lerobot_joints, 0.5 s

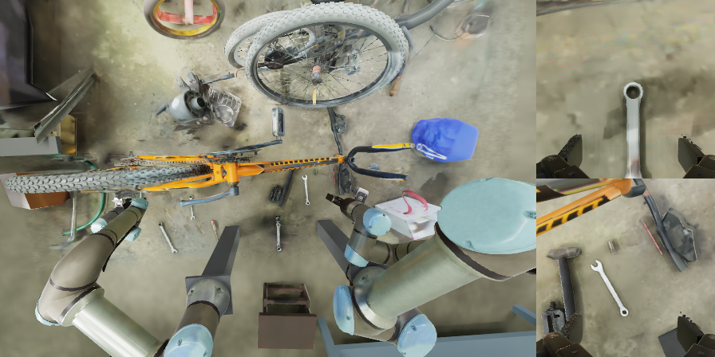R joints 70 -31 154 -213 -89 -172, 278 -261 374, 0 1 -100, -47 -88 -1, 88. L joints 147 13 65 -175 -102 -117, 278 873 26, 24 -2 -97, -11 -99 0, 88. Camera 517 76 1243, -13 -2 -99, -6 -100 3
{"right_j1.pos": 70.0, "right_j2.pos": -31.1, "right_j3.pos": 154.0, "right_j4.pos": -213.1, "right_j5.pos": -89.0, "right_j6.pos": -171.8, "right_grip.pos": 100, "left_j1.pos": 147.0, "left_j2.pos": 12.8, "left_j3.pos": 64.5, "left_j4.pos": -174.6, "left_j5.pos": -102.4, "left_j6.pos": -116.6, "left_grip.pos": 100}

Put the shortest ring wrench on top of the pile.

{"right_j1.pos": 70.0, "right_j2.pos": -31.1, "right_j3.pos": 154.0, "right_j4.pos": -213.1, "right_j5.pos": -89.0, "right_j6.pos": -171.8, "right_grip.pos": 100, "left_j1.pos": 146.2, "left_j2.pos": 14.2, "left_j3.pos": 62.9, "left_j4.pos": -174.5, "left_j5.pos": -102.3, "left_j6.pos": -117.5, "left_grip.pos": 54}
